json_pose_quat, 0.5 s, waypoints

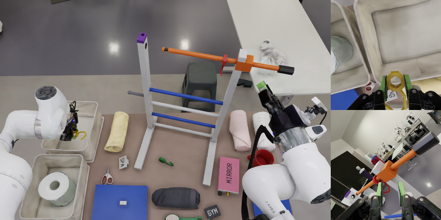R 488 -320 611, 98 19 0, 14 -68 -72, 32. L 548 402 213, 7 6 -100, 98 -19 6, 34. Camera 3 -10 1233, 55 0 -84, -1 -100 0
{"right": {"position": [0.488, -0.320, 0.611], "rotation": [0.337, -0.674, 0.209, -0.623], "gripper": 0.032}, "left": {"position": [0.548, 0.402, 0.213], "rotation": [0.001, 0.769, 0.638, 0.044], "gripper": 0.034}}

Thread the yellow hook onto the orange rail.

{"right": {"position": [0.481, -0.293, 0.611], "rotation": [0.287, -0.699, 0.127, -0.643]}, "left": {"position": [0.519, 0.359, 0.258], "rotation": [0.029, 0.727, 0.686, 0.000], "gripper": 0.000}}
